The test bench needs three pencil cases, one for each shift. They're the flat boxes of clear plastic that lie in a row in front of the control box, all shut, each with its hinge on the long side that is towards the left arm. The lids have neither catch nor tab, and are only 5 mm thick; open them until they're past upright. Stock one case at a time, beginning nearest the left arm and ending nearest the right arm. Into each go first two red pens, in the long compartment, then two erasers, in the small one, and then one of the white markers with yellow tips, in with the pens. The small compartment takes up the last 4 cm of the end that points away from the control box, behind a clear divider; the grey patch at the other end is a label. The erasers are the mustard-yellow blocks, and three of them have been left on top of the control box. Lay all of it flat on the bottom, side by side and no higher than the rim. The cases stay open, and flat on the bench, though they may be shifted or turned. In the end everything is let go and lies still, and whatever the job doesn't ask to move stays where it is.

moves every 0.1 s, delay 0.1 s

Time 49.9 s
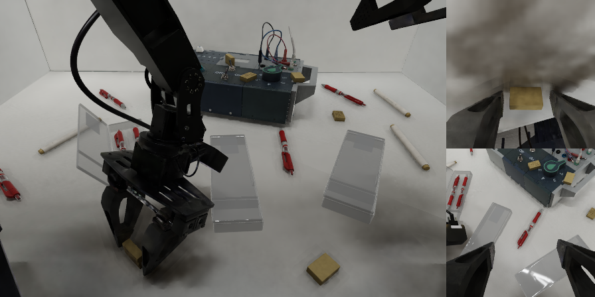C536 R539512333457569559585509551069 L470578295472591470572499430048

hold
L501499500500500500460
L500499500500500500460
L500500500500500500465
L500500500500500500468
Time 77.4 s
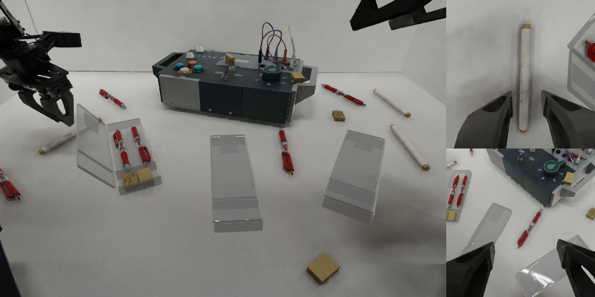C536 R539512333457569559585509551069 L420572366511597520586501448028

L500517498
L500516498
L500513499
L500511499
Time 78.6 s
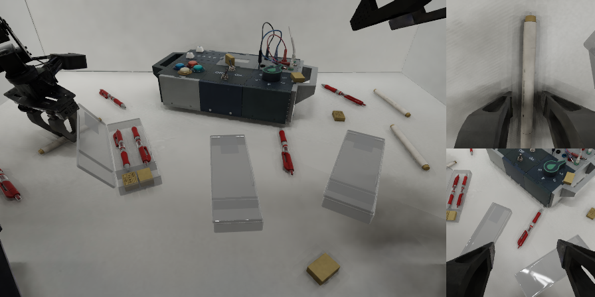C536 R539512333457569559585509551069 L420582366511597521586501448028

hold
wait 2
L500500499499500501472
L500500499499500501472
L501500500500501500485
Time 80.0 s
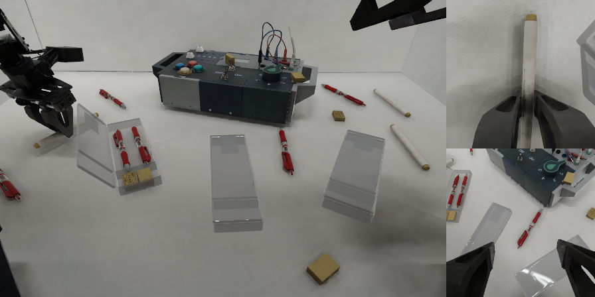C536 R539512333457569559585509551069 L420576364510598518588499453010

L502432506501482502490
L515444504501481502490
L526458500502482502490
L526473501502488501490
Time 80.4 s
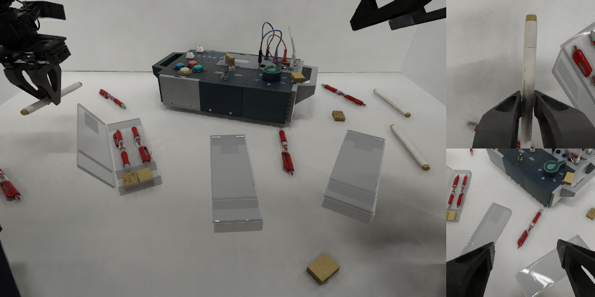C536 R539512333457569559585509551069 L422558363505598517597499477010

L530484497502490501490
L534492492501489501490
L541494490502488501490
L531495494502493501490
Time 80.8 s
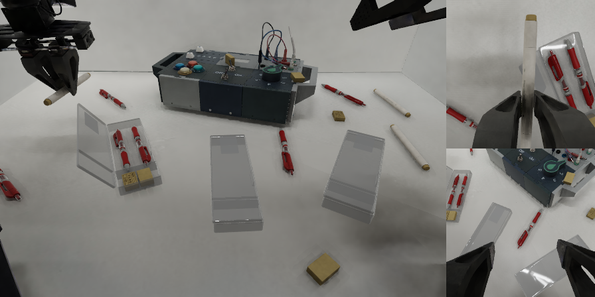C536 R539512333457569559585509551069 L435554360501599517600500497010

L528501494502492501490
L530507493502488501490
L535510492502488501490
L532520493501489501490
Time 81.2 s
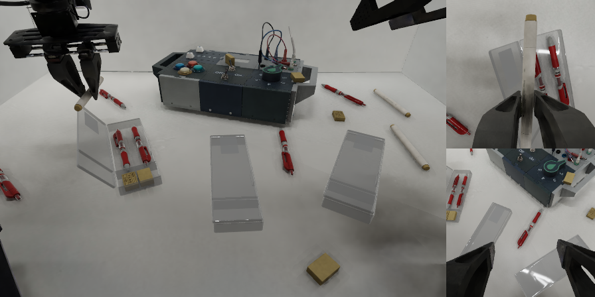C536 R539512333457569559585509551069 L446555358497598518599501513010

L526529493501488501490
L521532494501488501490
L516523496501493501490
L510521498501496500490
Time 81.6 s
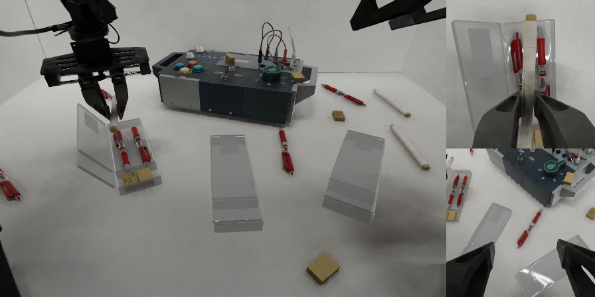C536 R539512333457569559585509551069 L453564356494598518596501527010

L506520499501497500490
L504520499501497500490
L505517499
L504514499500499501490
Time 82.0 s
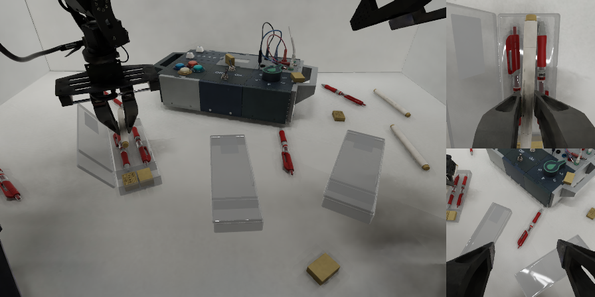C536 R539512333457569559585509551069 L455571355493598518594501533010

L504511499
L503509499500500500490
L504508501501499500490
L504508501
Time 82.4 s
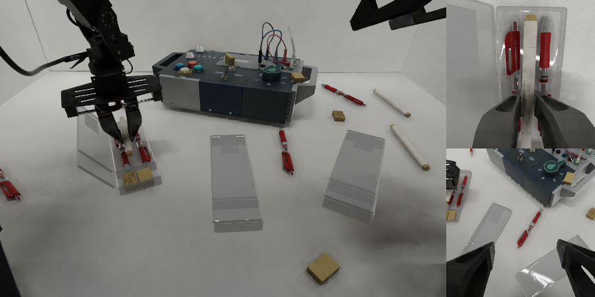C536 R539512333457569559585509551069 L455576355492598517593502536010

L504508500
L504504501
L503502501
L502500500
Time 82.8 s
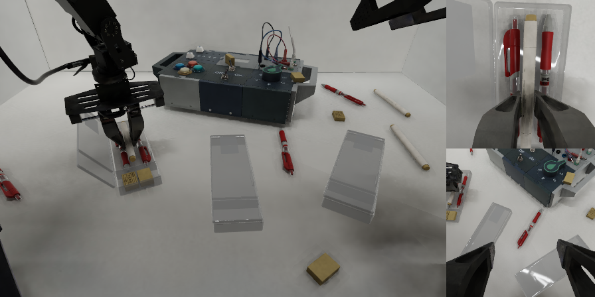C536 R539512333457569559585509551069 L455578355491598518593502536010

L503500501
L502499501
L502500500
L502499501
L502499501
hold
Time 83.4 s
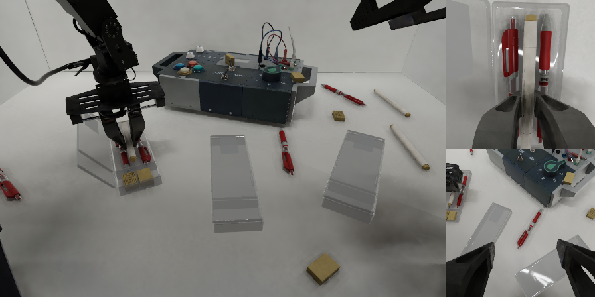C536 R539512333457569559585509551069 L456578355491598518593502536010

hold
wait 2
L500500501500499500514
L500500501500499500507
L500500501500499500505
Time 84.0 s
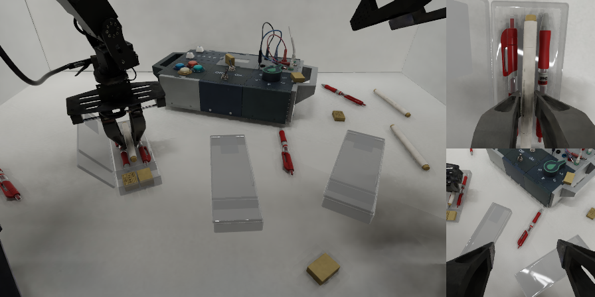C536 R539512333457569559585509551069 L456578355491598518593502536015

hold
hold
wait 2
L504489500
L507479498
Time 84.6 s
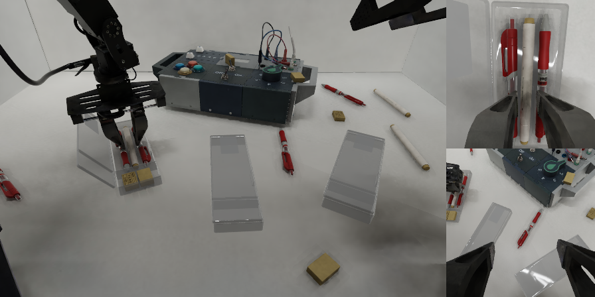C536 R539512333457569559585509551069 L456577355491598517593502537018

L520475495499505498500
L532477492498508496500
L533483491497508496500
L535487490497507496500
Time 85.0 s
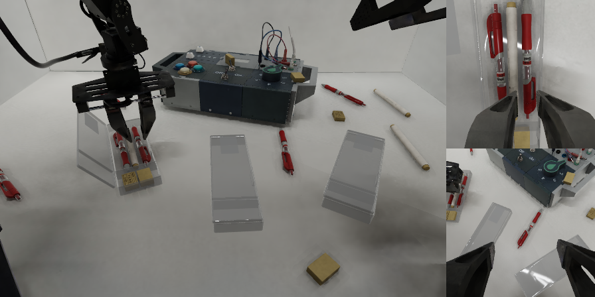C536 R539512333457569559585509551069 L464571351494599514595501530018

L537490489498507496500
L540491489498508495500
L542491488498509495540
L542492488497508496540
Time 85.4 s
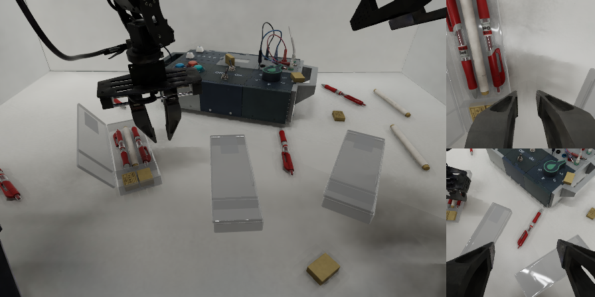C536 R539512333457569559585509551069 L477568347500599511598498521031

L540494487497508496537
L540497486497509496518
L539498487497508496507
L536498488497507496500
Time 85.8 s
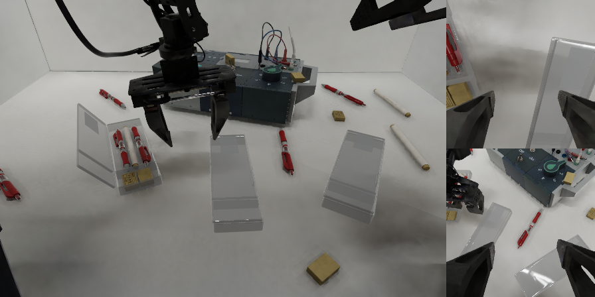C536 R539512333457569559585509551069 L490567342505600507599494513067

L527498491498506497500
L517505495499505497500
L511512498499504498500
L509514499499503498500
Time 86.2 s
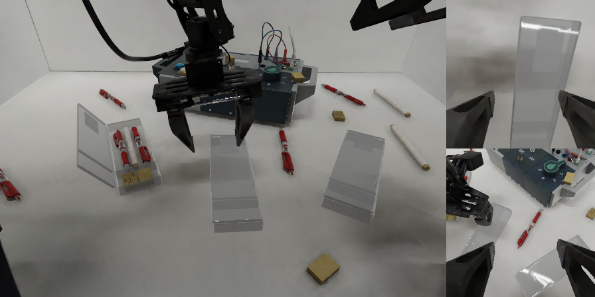C536 R539512333457569559585509551069 L498569338508600504599492506067

L508512499500502498500
L507510499500502498500
L507507499500503498500
L506507500
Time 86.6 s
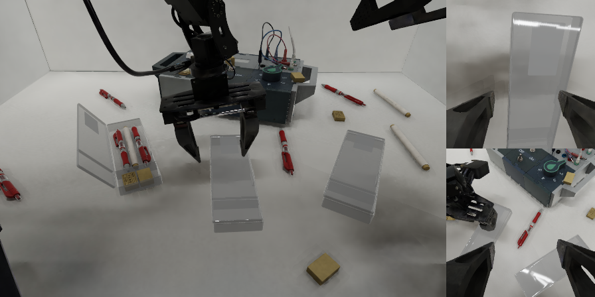C536 R539512333457569559585509551069 L500573338509600503599490504067

L506506500
L506506500500502498500
L505505500
L504502501
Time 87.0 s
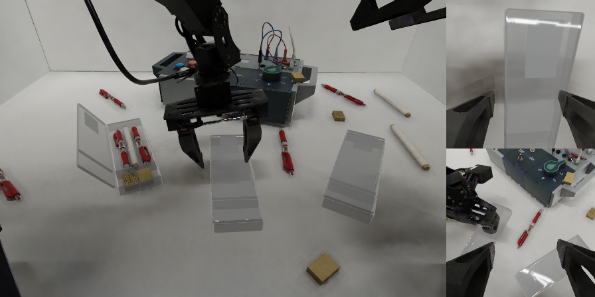C536 R539512333457569559585509551069 L501575337510599502599490502067

L503500501
L502499501
L503498502
L502498502
L502499501
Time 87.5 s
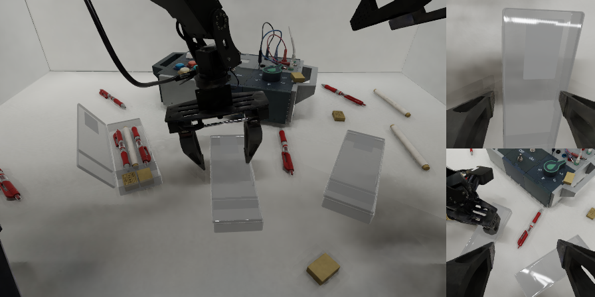C536 R539512333457569559585509551069 L502576337511599502599489502067

hold
hold
hold
hold
L500498500
L501498500
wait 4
L500498501
L500498501
L500498501
hold
hold
hold
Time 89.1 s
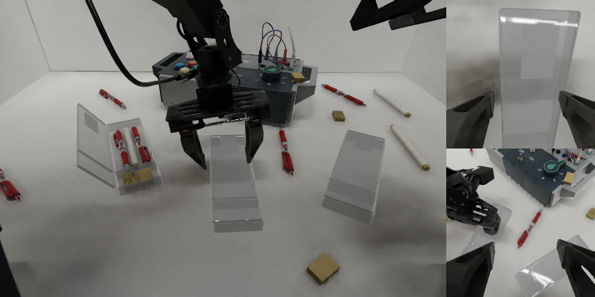C536 R539512333457569559585509551069 L502575337511599502599489501067

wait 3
L502500498
L505500495
L507500492
L508501491
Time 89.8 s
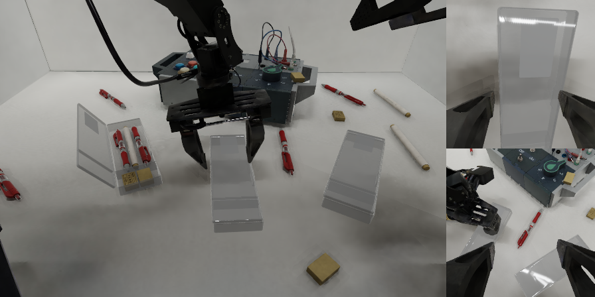C536 R539512333457569559585509551069 L503575336511599502599489502067

L508500492
L505501494
L504501494
L505500495
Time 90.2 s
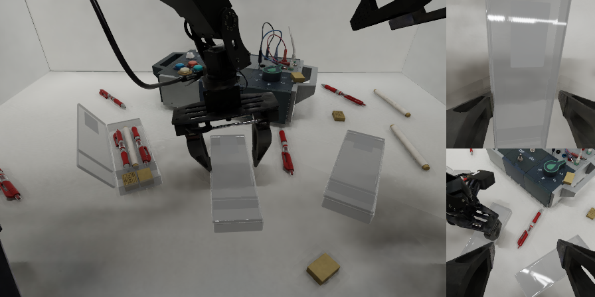C536 R539512333457569559585509551069 L505575334511599502599489502067

L505501495
L504501496
L502500498
hold
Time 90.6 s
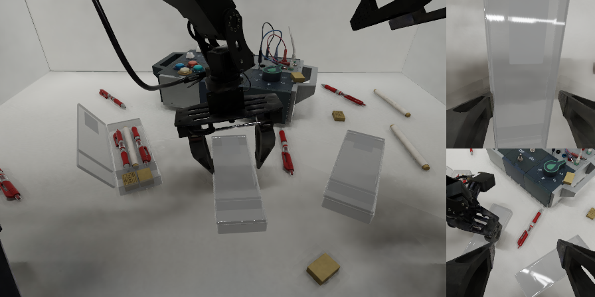C536 R539512333457569559585509551069 L506575333511599502599489502067

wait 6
L500504500
L501507500
L500507499
L500507498499500502500
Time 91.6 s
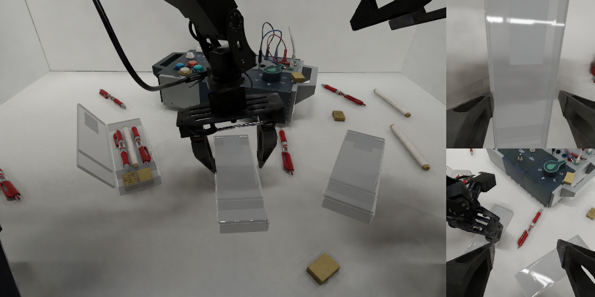C536 R539512333457569559585509551069 L507575333512599503599488501067

L499506498499499503500
L499507498499500505500
L499507498499501507500
L499507498498501508500
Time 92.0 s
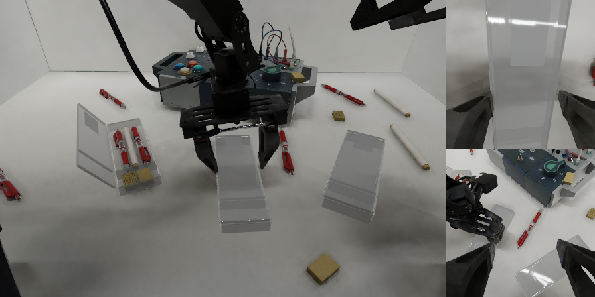C536 R539512333457569559585509551069 L507576334510599503600490502067

L498507497498501508500
L498506498498500506500
L497505498499500503500
L497505498
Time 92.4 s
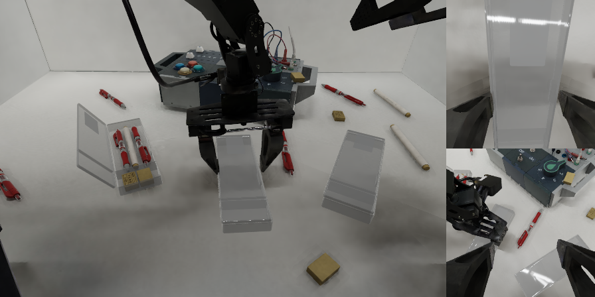C536 R539512333457569559585509551069 L508576333503600502600497502067

L497505498
L497505498
L497504498
L498503499
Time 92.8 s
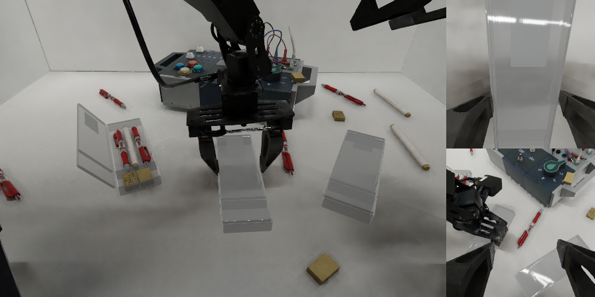C536 R539512333457569559585509551069 L507577333503600502600497502067

L498503498
L498502499
L498502499
L498502498
L498502498
L498502499
L498502499
L498502498
L498502498
L498502498499500501491
L498502498499500501491
L498503498499500501493
L498503499499500501493
L498502499500500501493
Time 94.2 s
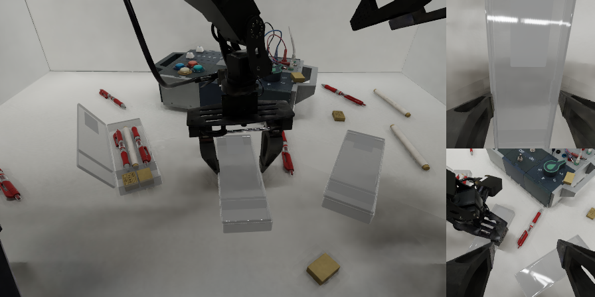C536 R539512333457569559585509551069 L507577333503600502600497502066

L497498499500500496490
L496494498500500492490
L495491500501499485490
L495490499501499480490
